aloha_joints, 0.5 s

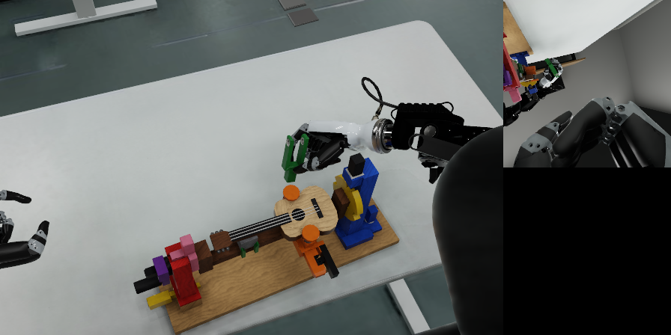R joints 60 -23 14 55 -49 14 0, 490 -34 100, -18 97 -18, 96 14 -24, 14, tips -46 126 177, -52 166 196, -52 124 145, -72 130 134, -91 136 124. L joints -57 74 14 -96 22 35 -34, 432 363 213, 50 -85 -15, 85 45 28, 34, tips 52 108 185, 55 179 196, 55 125 144, 76 130 135, 96 133 126. Camera -14 172 858, 56 -15 -82, -26 -97 0
[-0.992, 1.284, 0.247, -1.677, 0.379, 0.607, -0.592, 0.36, 0.052, 0.108, 0.185, 0.055, 0.179, 0.196, 0.055, 0.125, 0.144, 0.076, 0.130, 0.135, 0.096, 0.133, 0.126, 1.041, -0.402, 0.244, 0.955, -0.854, 0.246, -0.001, 0.15, -0.046, 0.126, 0.177, -0.052, 0.166, 0.196, -0.052, 0.124, 0.145, -0.072, 0.130, 0.134, -0.091, 0.136, 0.124]

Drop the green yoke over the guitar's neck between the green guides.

[-0.896, 1.288, 0.124, -1.677, 0.423, 0.594, -0.556, 0.33, 0.052, 0.108, 0.185, 0.055, 0.179, 0.196, 0.055, 0.125, 0.144, 0.076, 0.130, 0.135, 0.096, 0.133, 0.126, 1.073, -0.415, 0.298, 0.954, -0.727, 0.335, -0.079, 0.00, -0.046, 0.126, 0.177, -0.052, 0.166, 0.196, -0.052, 0.124, 0.145, -0.072, 0.130, 0.134, -0.091, 0.136, 0.124]
